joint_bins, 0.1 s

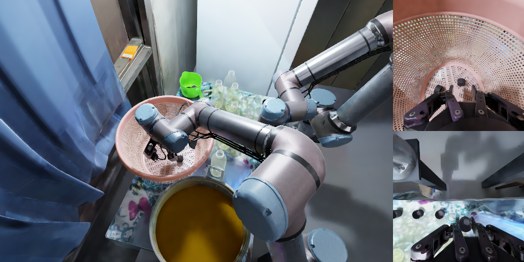R joints 113 -104 143 -128 -90 27, 225 -64 80, 0 0 -100, 6 100 0, 32. L joints 58 -61 88 -109 -102 -57, 568 39 102, -21 -11 -97, -44 90 -1, 52. Camera 356 505 1036, 13 -53 -84, -97 -24 0

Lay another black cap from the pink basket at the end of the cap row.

128 132 129 122 128 128 1 128 128 128 128 128 128 153
